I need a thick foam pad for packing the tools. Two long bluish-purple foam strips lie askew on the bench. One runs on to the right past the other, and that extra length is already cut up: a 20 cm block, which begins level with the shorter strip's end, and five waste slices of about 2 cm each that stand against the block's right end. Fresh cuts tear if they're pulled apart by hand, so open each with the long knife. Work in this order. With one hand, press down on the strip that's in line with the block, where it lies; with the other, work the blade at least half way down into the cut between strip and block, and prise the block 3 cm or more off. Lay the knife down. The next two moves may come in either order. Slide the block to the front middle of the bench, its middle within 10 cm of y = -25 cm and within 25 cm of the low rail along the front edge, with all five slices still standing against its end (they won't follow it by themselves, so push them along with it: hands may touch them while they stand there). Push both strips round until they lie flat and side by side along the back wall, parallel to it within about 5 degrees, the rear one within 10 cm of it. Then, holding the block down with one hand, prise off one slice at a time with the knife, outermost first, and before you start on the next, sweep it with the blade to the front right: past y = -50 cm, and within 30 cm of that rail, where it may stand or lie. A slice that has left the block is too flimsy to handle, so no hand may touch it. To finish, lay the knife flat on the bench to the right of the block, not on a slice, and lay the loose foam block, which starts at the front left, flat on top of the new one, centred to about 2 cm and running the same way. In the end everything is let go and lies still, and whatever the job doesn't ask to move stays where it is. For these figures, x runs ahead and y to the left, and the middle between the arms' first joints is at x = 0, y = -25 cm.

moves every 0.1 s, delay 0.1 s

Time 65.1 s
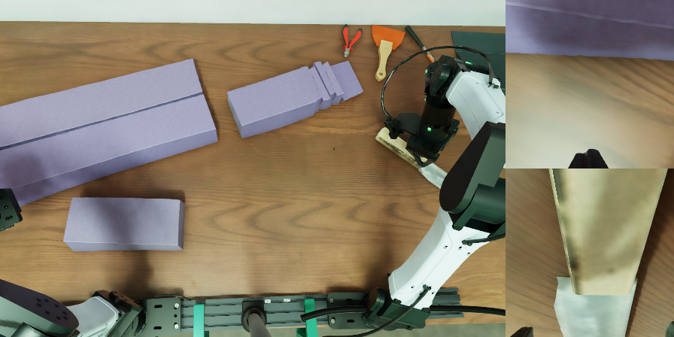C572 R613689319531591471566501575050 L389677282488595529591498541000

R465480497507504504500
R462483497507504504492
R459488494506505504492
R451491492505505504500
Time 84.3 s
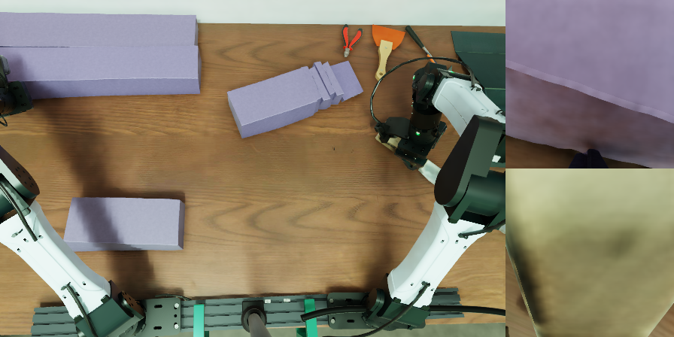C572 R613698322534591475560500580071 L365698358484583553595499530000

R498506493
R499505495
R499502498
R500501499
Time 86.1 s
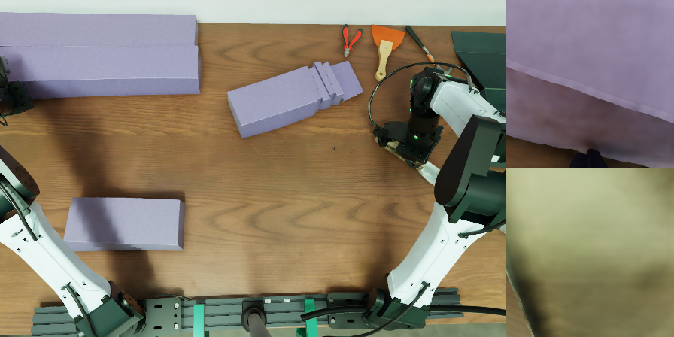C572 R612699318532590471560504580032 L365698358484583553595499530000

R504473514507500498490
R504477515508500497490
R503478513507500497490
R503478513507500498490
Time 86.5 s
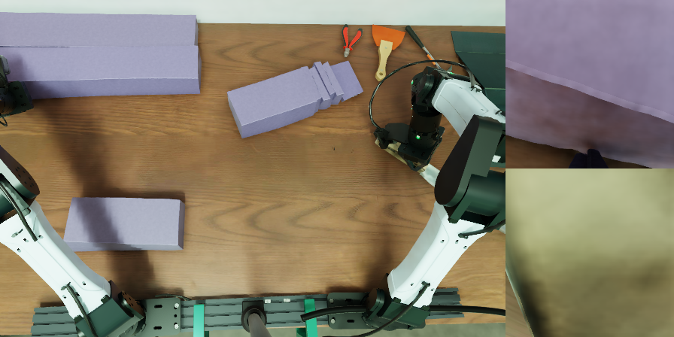C572 R612698317532589468560507580032 L365698358484583553595499530000

R503478513507500498490
R503481511507500498490
R502488506504500498490
R500496502
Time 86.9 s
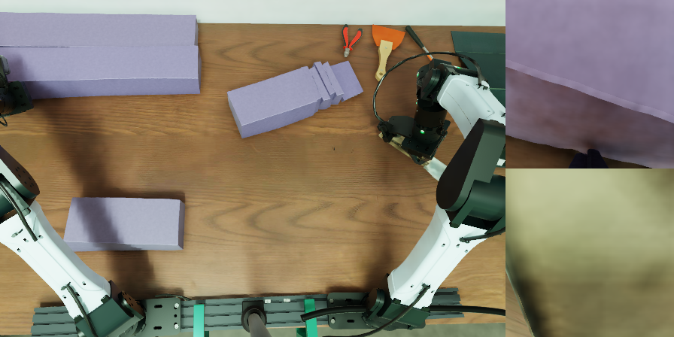C572 R612693320533591474560501580032 L365698358484583553595499530000

hold
hold
R496491499507498497490
R492480498515496493490
R489470493520496492490
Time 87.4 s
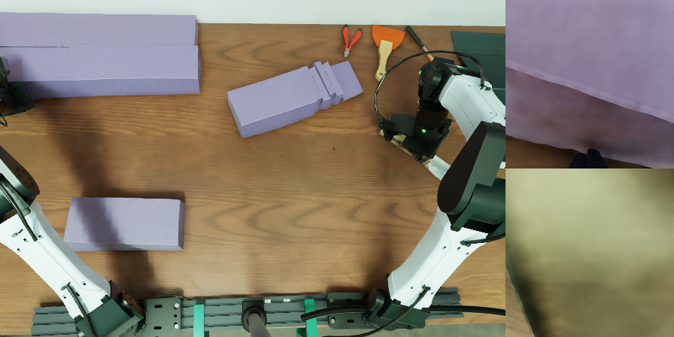C572 R612691321535592479560496580031 L365698358484583553595499530000

R486466490520496491490
R488470489520498493490
R490474487519501494490
R493473488519504496490
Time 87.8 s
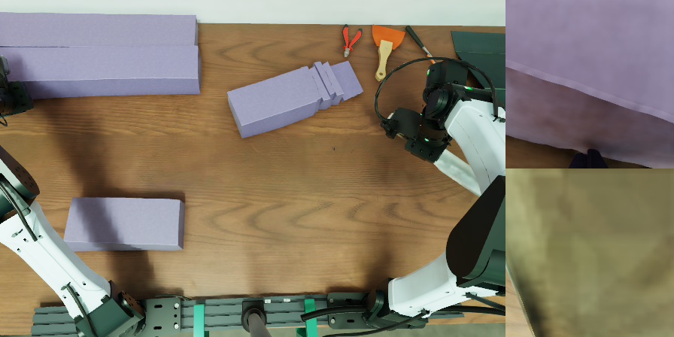C572 R609677320543590507555468577031 L365698358484583553595499530000

R495471491520506497490
R498469494521508500490
R500468495521510502490
R503467497520512505490
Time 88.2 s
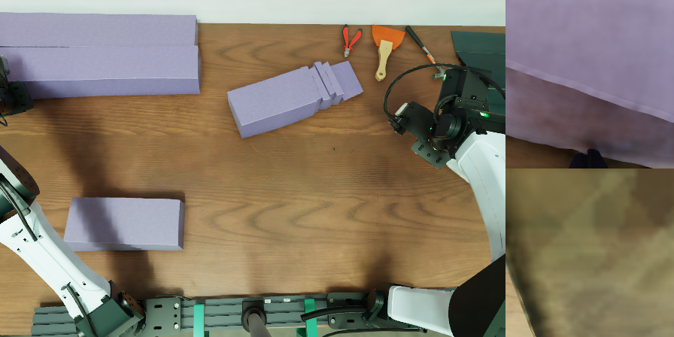C572 R608664319547584527557448564031 L365698358484583553595499530000

R505467499519514508490
R508465500519516511490
R509458504520516512490
R510452506521517513490
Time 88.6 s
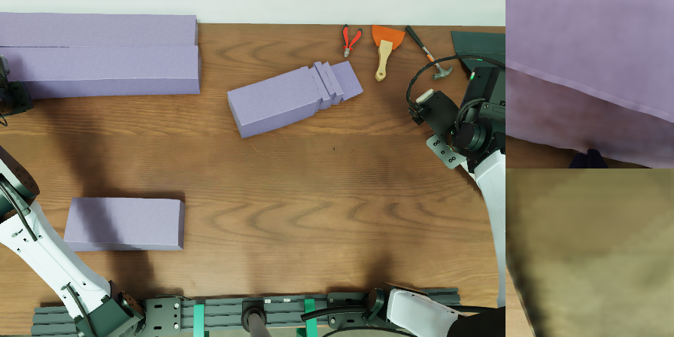C572 R610652317547581535568442545031 L365698358484583553595499530000

R511451506521518514490
R511455505520518515490
R511458505519518516490
R511461504518518517490
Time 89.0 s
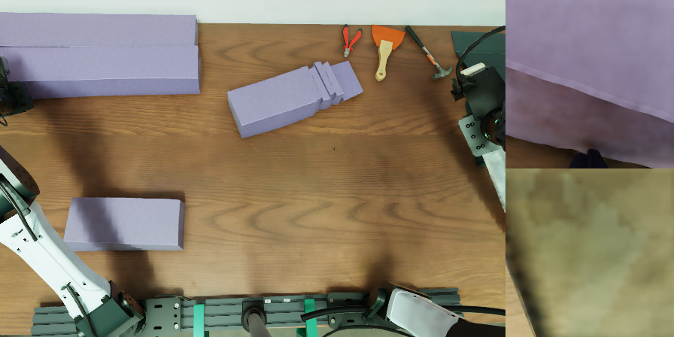C572 R615636316545579541580444520031 L365698358484583553595499530000

R511464505517519517490
R511471506516519518490
R512478507515519519490
R512482507514519519490
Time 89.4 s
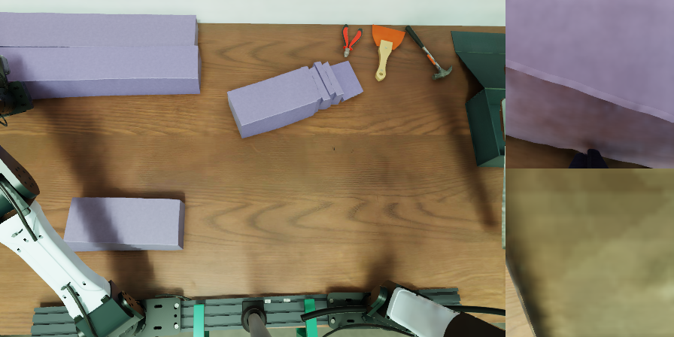C572 R619621313544578545589454494031 L365698358484583553595499530000

R512483508514519519490
R511485509514519519490
R512487509514519520490
R511491509514519520490
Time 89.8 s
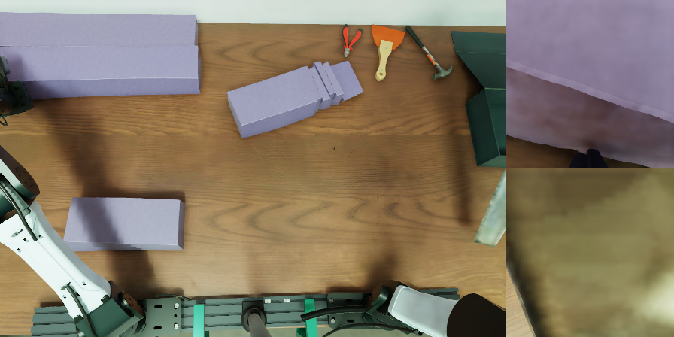C572 R624613312541579546590470470031 L365698358484583553595499530000

R512493510514520519490
R511496511514520519490
R512498513514520519490
R513502514514521519490
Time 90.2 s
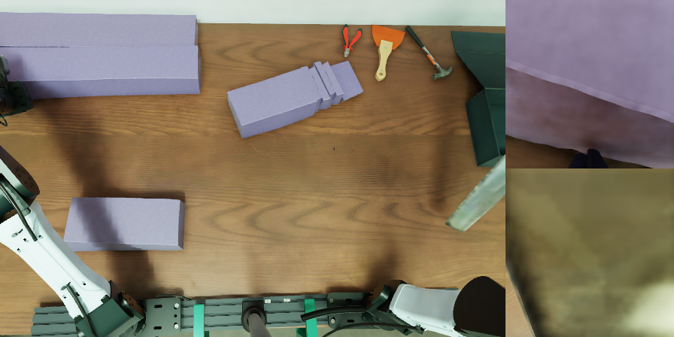C572 R627608311540579547585488448031 L365698358484583553595499530000

R514504515514521519490
R513507517515521519490
R514508518515521518490
R514510521516521517490
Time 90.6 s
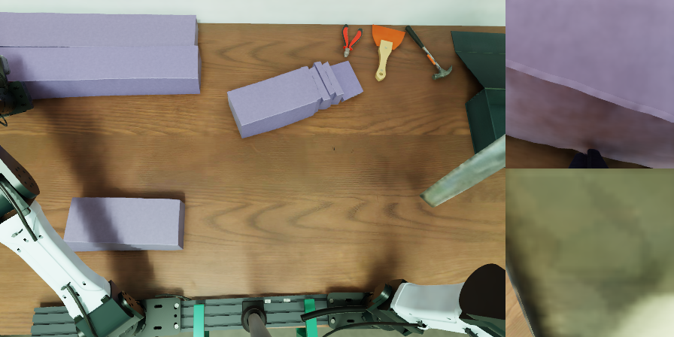C572 R631607312539578548572507431031 L365698358484583553595499530000

R515511524516521517490
R514513525517521516490
R513517526516522516490
R510522527517521516490
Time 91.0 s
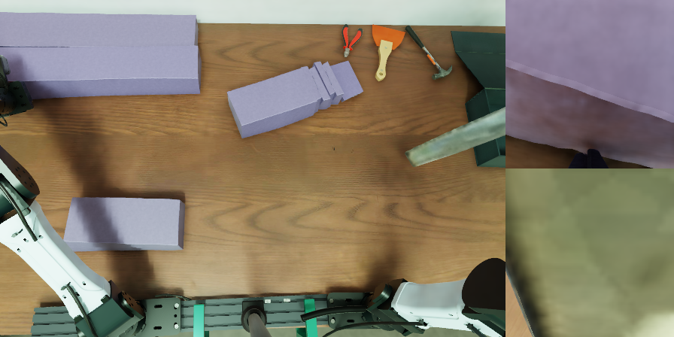C572 R635606317542574553554527420031 L365698358484583553595499530000

R508528528516521516490
R501535527516520515490
R495536525518520513490
R487541516518518512490
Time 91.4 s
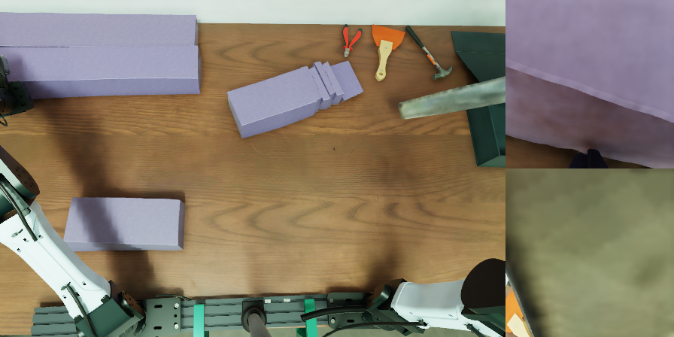C572 R638613325546568557534546418031 L365698358484583553595499530000

R483540508519517510490
R484533503516514508490
R484535499514511507490
R485539497513510505490
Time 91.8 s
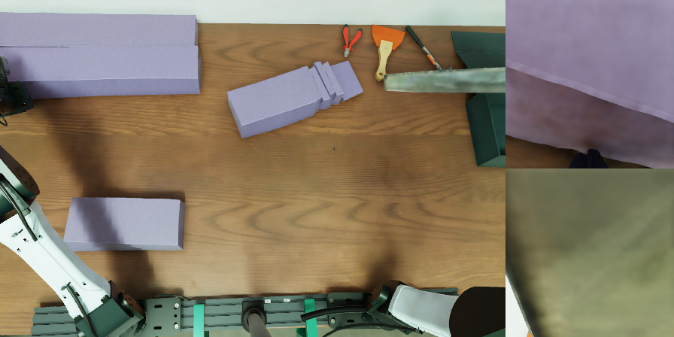C572 R634624328550560562519562424031 L365698358484583553595499530000

R483542496512509505490
R486534497509506505490
R488529496507505505490
R490524496507504503490
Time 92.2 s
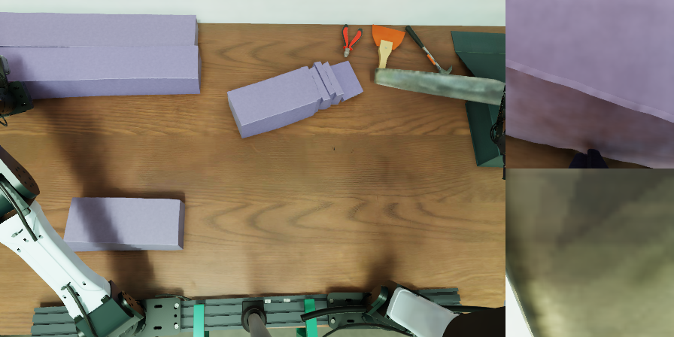C572 R630636326554555564512570430031 L365698358484583553595499530000

R490522497507503503490
R491521498506503503490
R492519498505502503490
R492516499504502502490
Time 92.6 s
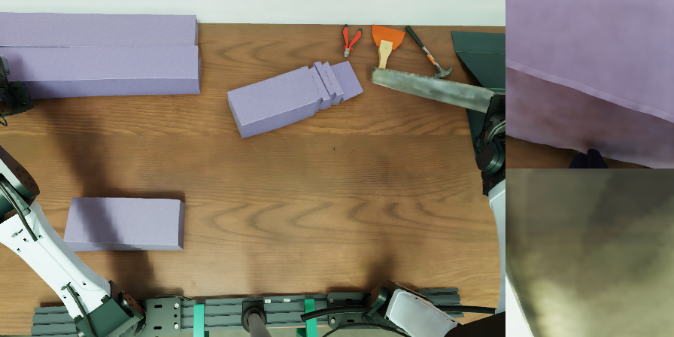C572 R628641325555552565509574433031 L365698358484583553595499530000

R492514499504501502490
R493513500504501502490
R493513500504501502490
R493513500504501502490
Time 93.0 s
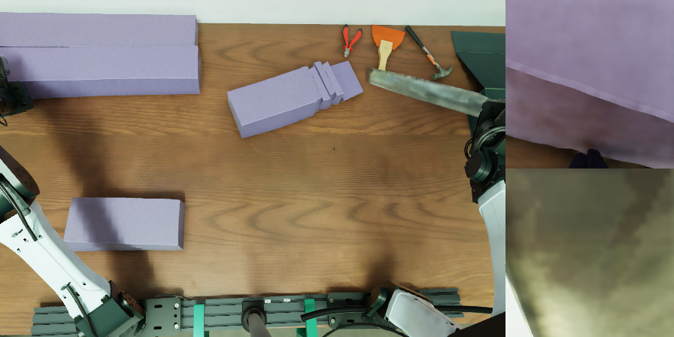C572 R626644324556551566508575435031 L365698358484583553595499530000

R494511500503500502490
R495508501502500502490
R496505502
R496505502
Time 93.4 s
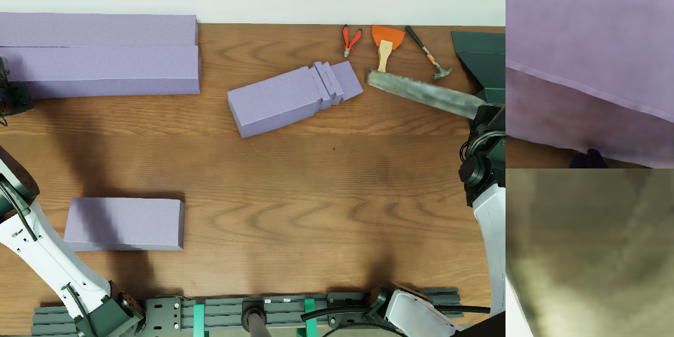C572 R626646323556550566508576435031 L365698358484583553595499530000

R496505502
R496505502
R496504502
R497503501
R498501501
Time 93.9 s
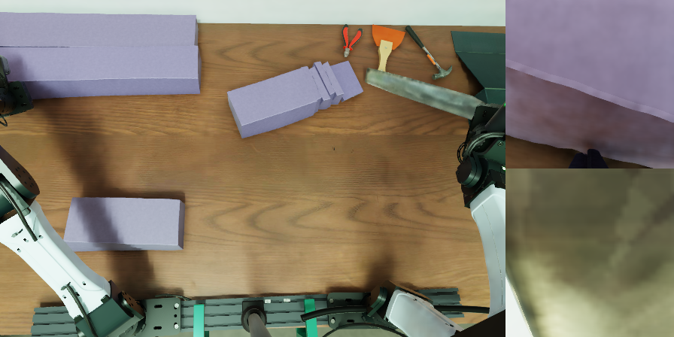C572 R625647323556550566507577437031 L365698358484583553595499530000

hold
hold
hold
R496502506
R492503511
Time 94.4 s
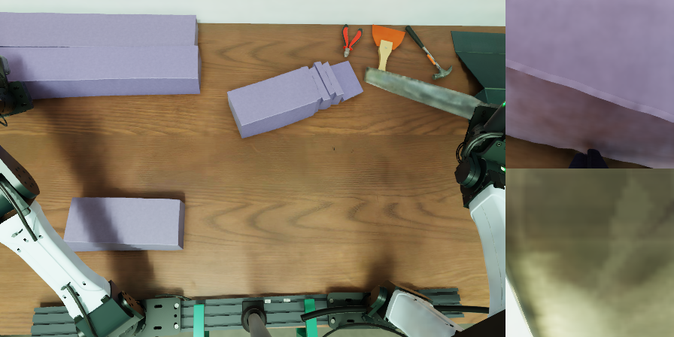C572 R624647324556550567507577437031 L365698358484583553595499530000

R491505513
R495507512
R499509509
R501507507
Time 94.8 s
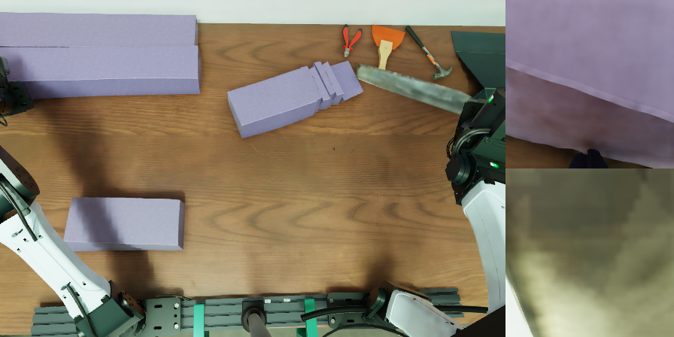C572 R620648327554549568508578438031 L365698358484583553595499530000

R502507506
R502511505
R503515503
R503516501497502500490
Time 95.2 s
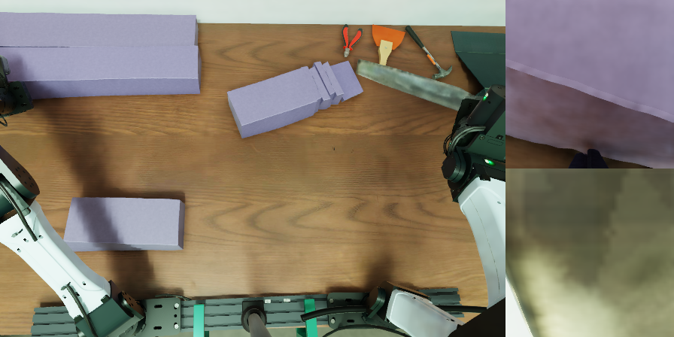C572 R620648329555547569508579439031 L365698358484583553595499530000

R502515500497501500490
R502513500497501501490
R502511501497501501490
R502510501497501501490
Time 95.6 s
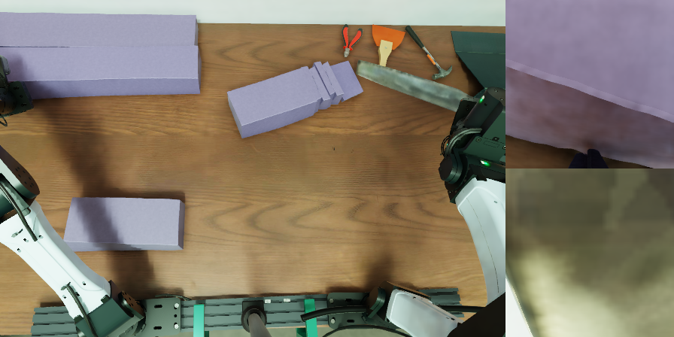C572 R620650328555547569508579440031 L365698358484583553595499530000

R502510501497501500490
R502508501
R501504500
hold
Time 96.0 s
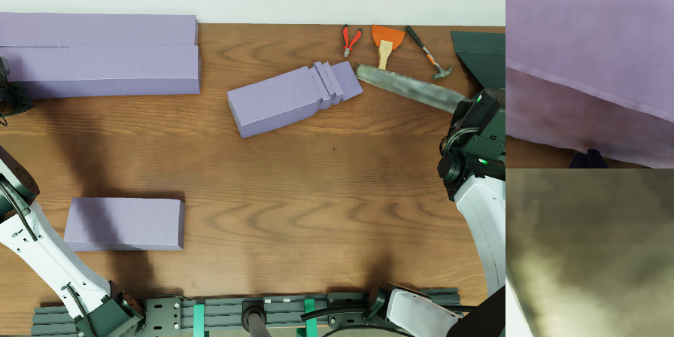C572 R621652329556549567507578438031 L365698358484583553595499530000

hold
hold
R500503500
R500506500
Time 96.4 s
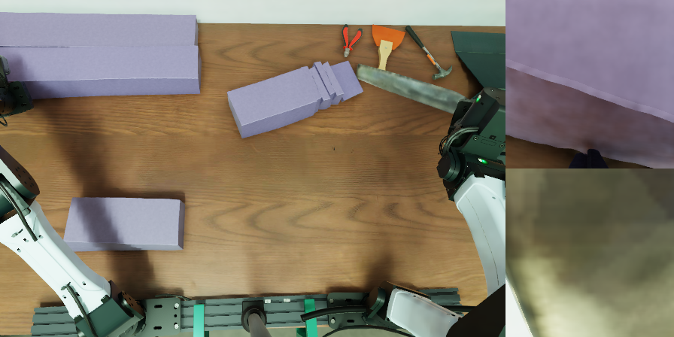C572 R621652329556549567507578438031 L365698358484583553595499530000

R500508500
R500507499
R500503499
hold
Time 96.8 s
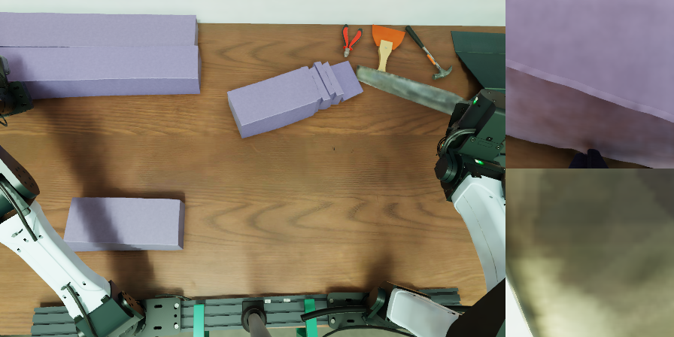C572 R621654329556549567507578438031 L365698358484583553595499530000

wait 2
R500503500
R500506500
R500507500
R500506499
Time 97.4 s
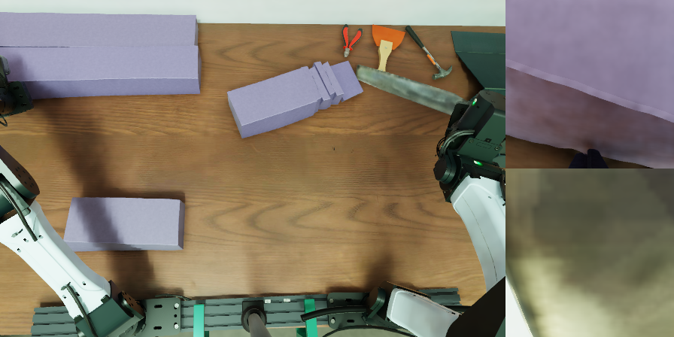C572 R621654329556548567507578438031 L365698358484583553595499530000

R500505499
R500505499
R499505499
R499505499
R500504499
R500504499
R500504499
R499504499
R499503499
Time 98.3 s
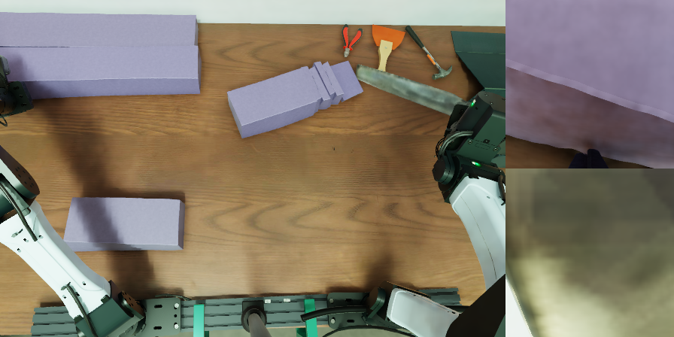C572 R621655329556548567506579439031 L365698358484583553595499530000

R500503499
R500503499
R500503499
R500502500
R500502499
R500502500
R500502500
R500502500
R500502500
R500502500
R500502500
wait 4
R498496500
R497490501
R494489500
R491489500
R489489499
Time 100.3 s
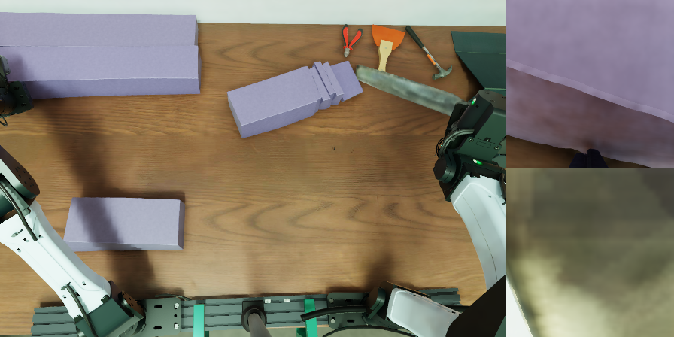C572 R621655329556549567505578438031 L365698357484583553595499530000

R487490498
R486490498
R485491497
R486492496
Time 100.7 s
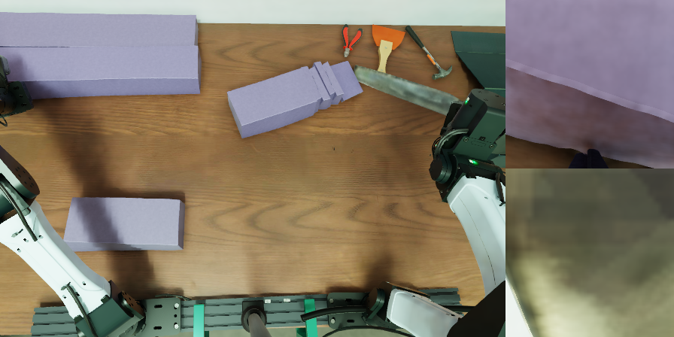C572 R618654328557549566506578437031 L365698357484583553595499530000

R486493495
R487491495
R488489495
R489488496
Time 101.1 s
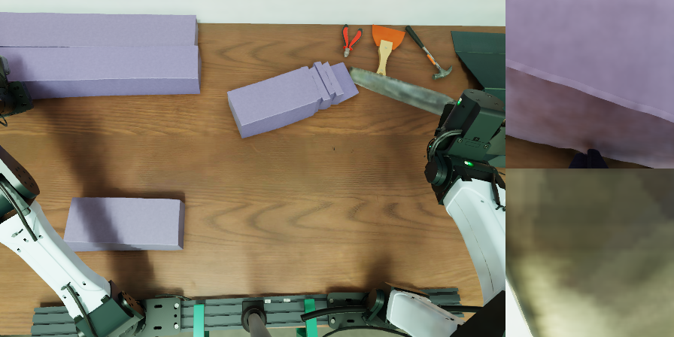C572 R615653328557549566507577437031 L365698357484583553595499530000

R490486496
R490484497
R490482498
R490480499503499500490
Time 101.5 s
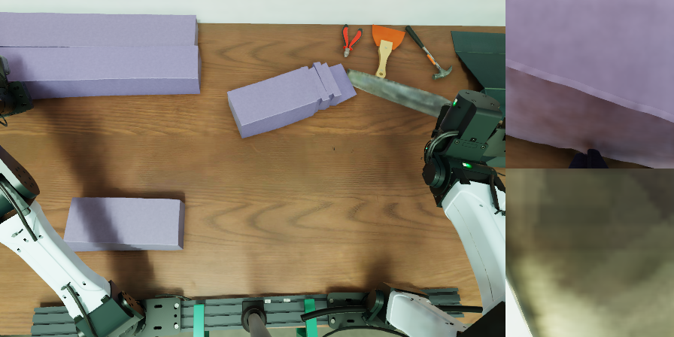C572 R613653326557550565506577436031 L365698357484583553595499530000

R489478500503499500490
R489476500504499500490
R490476500505499500490
R490475500506499500490
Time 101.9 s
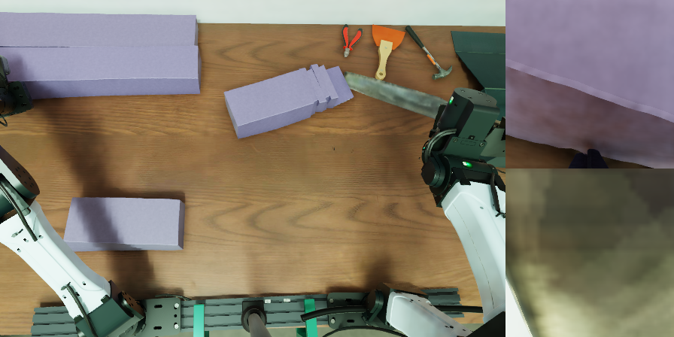C572 R611652325557552564506575434031 L365698357484583553595499530000

R490473501506499500490
R490472501507499500490
R490471502507499500490
R490471501507499500490
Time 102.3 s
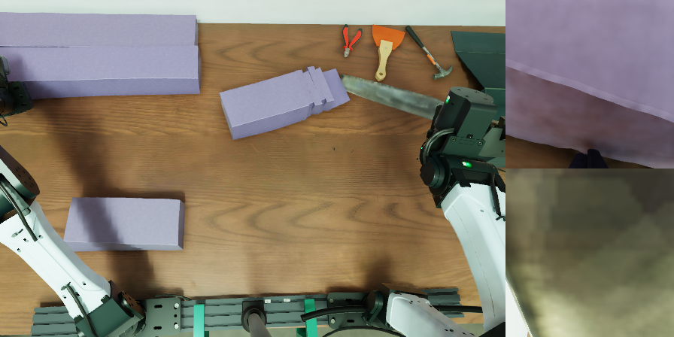C572 R609651324556553563506574433031 L365698357484583553595499530000

R489470501508500500490
R489469501508500500490
R490468501509500500490
R491469501510500501490
